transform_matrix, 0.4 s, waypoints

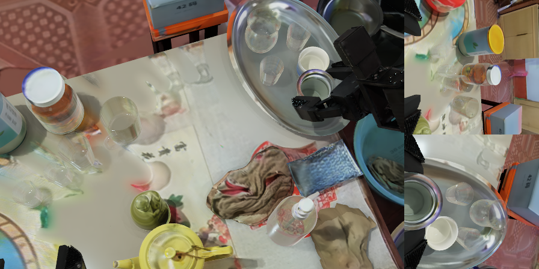R 505 -323 88, 61 22 -76, 35 -94 0, 75. L 367 229 207, 79 -11 -61, -15 -99 -2, 82. Camera 188 25 977, 31 -12 -94, -36 -93 0
right matrix: 0.712 0.350 0.608 0.505 0.269 -0.937 0.224 -0.323 0.648 0.004 -0.762 0.088; gripper: 0.075
left matrix: 0.599 -0.151 0.786 0.367 -0.105 -0.988 -0.110 0.229 0.794 -0.017 -0.608 0.207; gripper: 0.082

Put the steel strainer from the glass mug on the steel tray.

right matrix: 0.722 0.338 0.603 0.501 0.258 -0.941 0.218 -0.331 0.642 -0.002 -0.767 0.061; gripper: 0.060
